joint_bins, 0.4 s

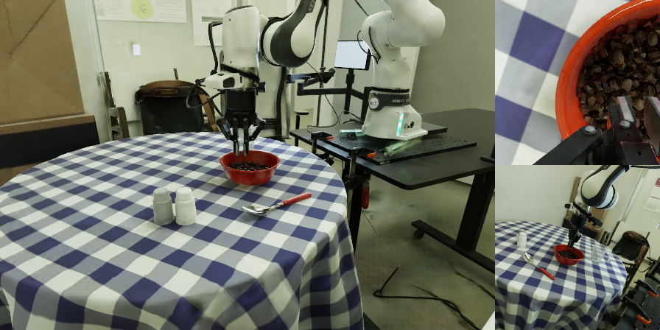R joints 5 24 -1 -127 2 152 -57, 550 41 79, 0 1 -100, -87 49 0, 16. Camera 851 763 347, -38 -85 -37, -91 41 0

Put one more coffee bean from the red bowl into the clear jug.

129 128 128 128 128 128 128 48
